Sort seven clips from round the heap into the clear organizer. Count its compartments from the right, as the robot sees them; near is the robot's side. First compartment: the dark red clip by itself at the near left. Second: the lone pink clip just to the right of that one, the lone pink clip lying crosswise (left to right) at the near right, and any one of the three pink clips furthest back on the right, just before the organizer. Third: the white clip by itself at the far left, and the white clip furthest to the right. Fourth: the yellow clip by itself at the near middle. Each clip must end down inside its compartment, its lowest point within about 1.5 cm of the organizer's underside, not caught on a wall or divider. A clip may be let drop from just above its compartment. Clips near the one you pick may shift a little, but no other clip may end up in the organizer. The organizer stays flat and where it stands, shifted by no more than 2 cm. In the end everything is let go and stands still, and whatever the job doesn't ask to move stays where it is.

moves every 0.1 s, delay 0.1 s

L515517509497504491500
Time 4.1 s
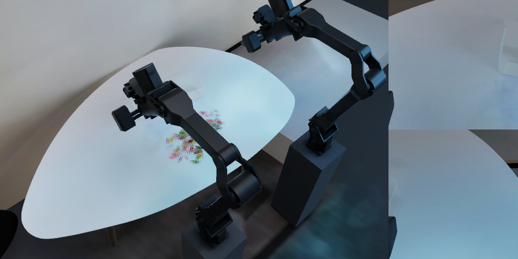C551 R545706522448567554573502568087 L454704439452567557576500564087

L552552522489512472500
L585573525481517457500
L578559513482512462500
L538525503491505482500
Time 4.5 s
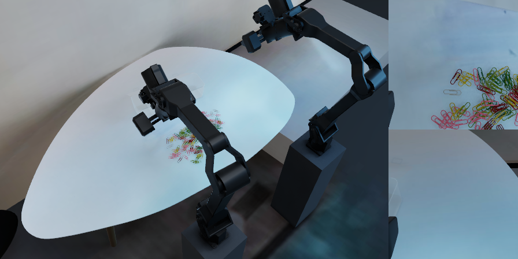C551 R545706522448567554573502568086 L480727446497589545580475554086

L507504500498501497500
hold
hold
hold
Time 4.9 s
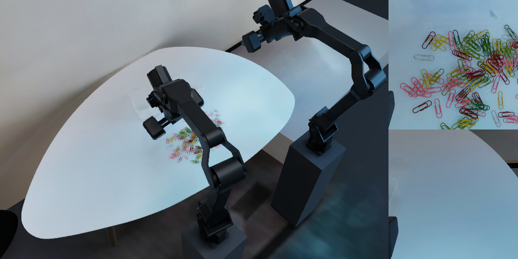C551 R545706522448567554573502568086 L482728446499590543580474555086

hold
L506506505497500498500
L520526514489499495500
L537549523480498493500
L552565523474498496500
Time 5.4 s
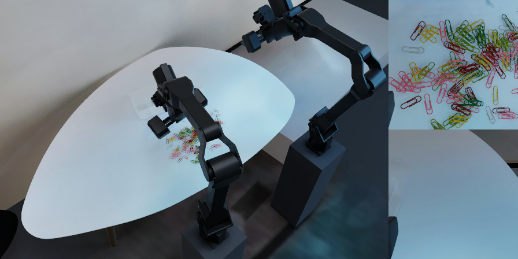C551 R545706522448567554573502568086 L489738451504595530578478558086

L558568516473499500500
L553560507477499504500
L534539501485499505500
L514516500494500503500
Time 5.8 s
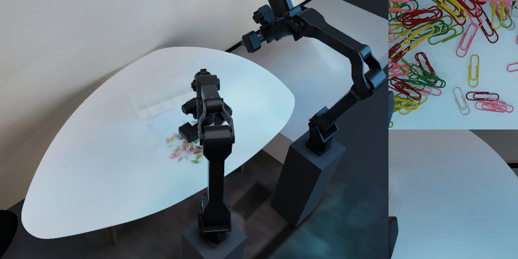C551 R545706522448567554573502568086 L510761454500600499578500563086

L502503501
hold
hold
hold
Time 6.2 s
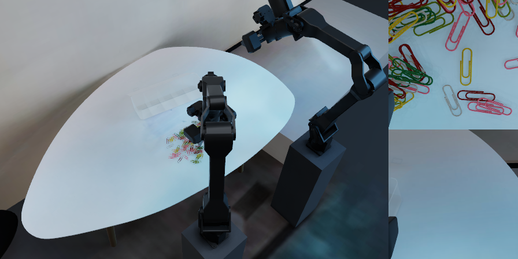C551 R545706522448567554573502568086 L510762455500600498578501563086

L499502500500500500460
L499504501500500500460
L499506501500499500460
L499507501500499500465
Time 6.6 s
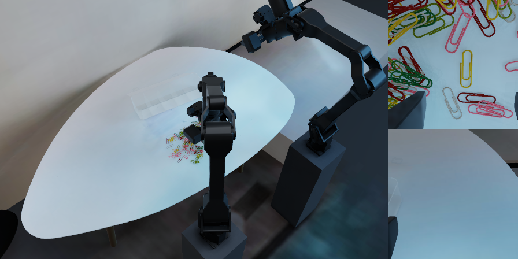C551 R545706522448567554573502568086 L510763455500600498578501563039

L499507501500499500486
L499506501500499500495
L499506501500500500506
L499506501
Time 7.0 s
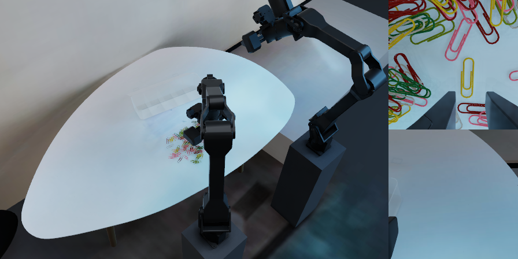C551 R545706522448567554573502568086 L509766455500600498578501563013

L499507501
L499506501
L500507500
L500509499
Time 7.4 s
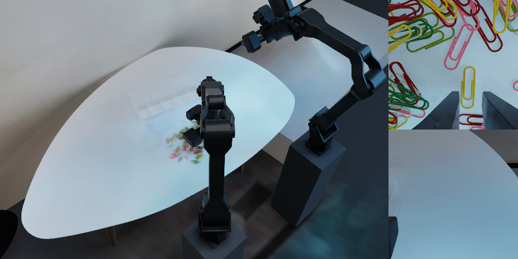C551 R545706522448567554573502568086 L509768455500600498577501563013

L500507500
L500505500
L500503500499499500496
L500503499
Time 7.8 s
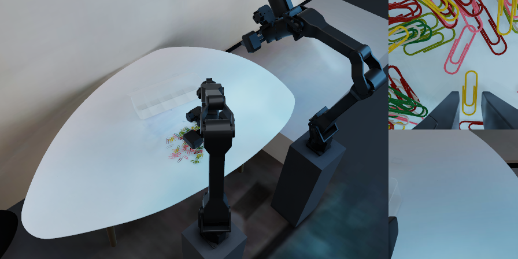C551 R545706522448567554573502568086 L509770456500600499578501563010

L500502500
L498498502
L498499499500500500493
L499501499500500500493
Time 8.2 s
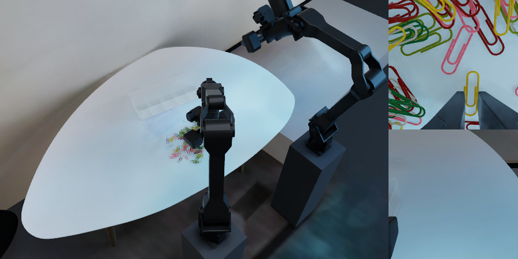C551 R545706522448567554573502568086 L509770455500600498577501563005

L499496499
L500490499
L500486500
L500485500
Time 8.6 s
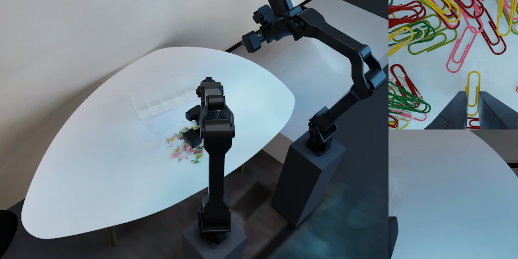C551 R545706522448567554573502568086 L509767455500600498577502564005

L500486500
L500485500
L500491500
L500497500
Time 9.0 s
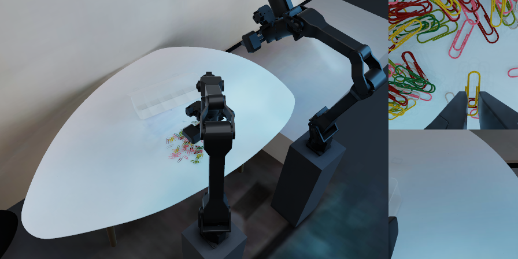C551 R545706522448567554573502568086 L509762455500600498577502564005

hold
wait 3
L497499504501501500496
L490497516504503500496
L479494532509507501496
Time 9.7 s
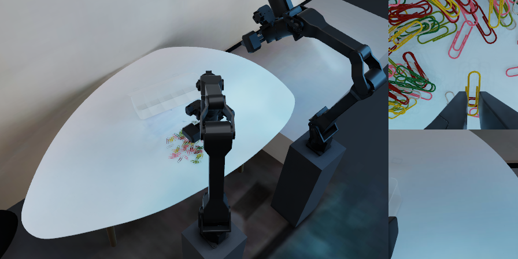C551 R545706522448567554573502568086 L508762456500600499578501563005

L468491545513511503496
L457488553516513506496
L448485555517514508496
L441483554517514511496
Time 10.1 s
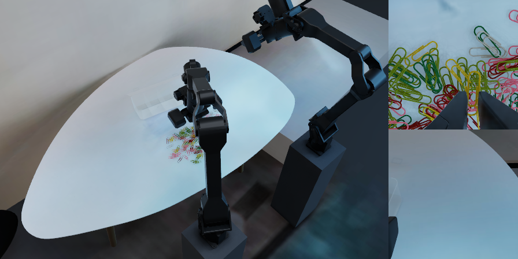C551 R545706522448567554573502568086 L491758477495598520588494548005

L437481548516513513496
L439481541514512514496
L445482532511510514496
L456486522508507511496
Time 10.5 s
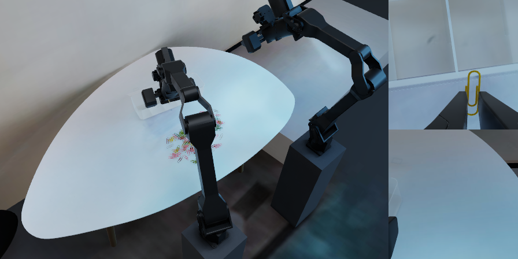C551 R545706522448567554573502568086 L470752492486591538594501533005

L473491513505504507496
L489496505502502503496
L499499502
hold
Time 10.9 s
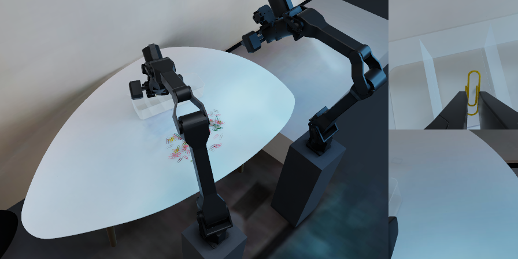C551 R545706522448567554573502568086 L460749497481587545596507528005

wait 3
L499499500500500500514
L499498500500500500509
L500498500500500500508
L500500500500500500495
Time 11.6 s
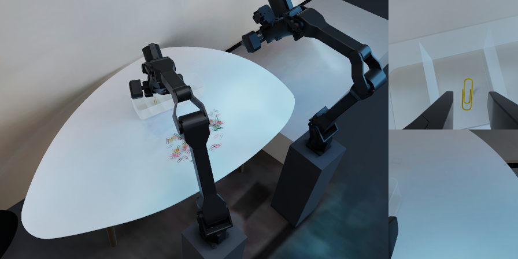C551 R545706522448567554573502568086 L461749497481587545596507528013

L500500500500500500505
hold
hold
hold
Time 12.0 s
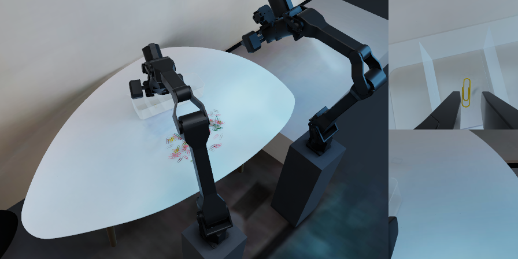C551 R545706522448567554573502568086 L461749497481587545596507528012

L502501496498501500500
L506505484494505501500
L512511468489511503500
L518516453485517503500
L523518441482521503500
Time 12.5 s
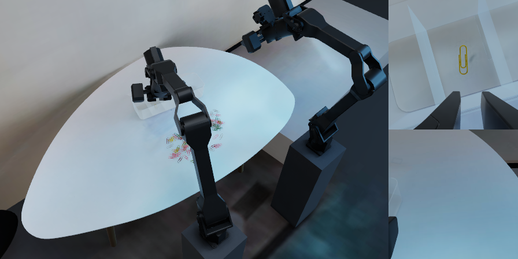C551 R545706522448567554573502568086 L465752486484592535598512513012

L527520431480524502500
L529520426479526500500
L529519426480526498500
L528517429483524498500
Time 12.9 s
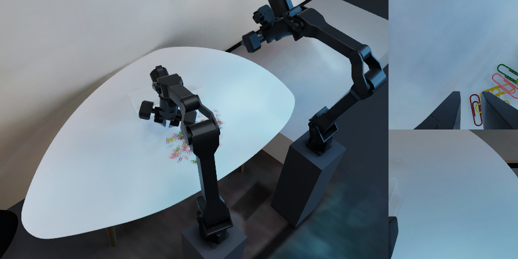C551 R545706522448567554573502568086 L475758461492598516597511480012

L525515438486521497500
L519511452489516497500
L512506470493510498500
L505502488497504499500
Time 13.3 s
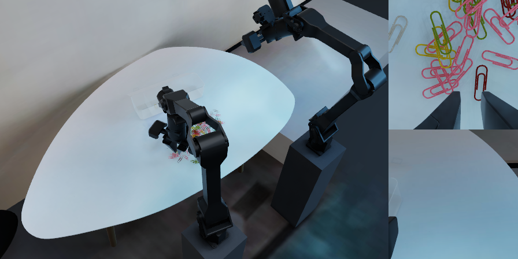C551 R545706522448567554573502568086 L485762437499600498588500452012

L501500497
hold
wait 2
L500506501
L500512502
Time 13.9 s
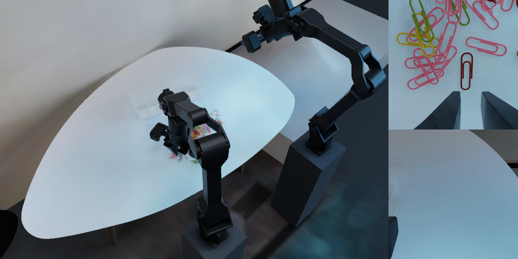C551 R545706522448567554573502568086 L485763437499600498588500452012

L500514502
L500513501500499500500
L500510500
L500508500
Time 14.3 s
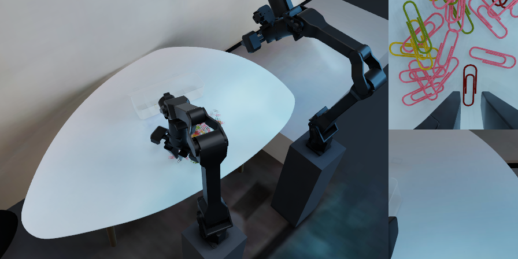C551 R545706522448567554573502568086 L485768437499600498588500452012

L500508500
L500507499
L500505500
L500503500
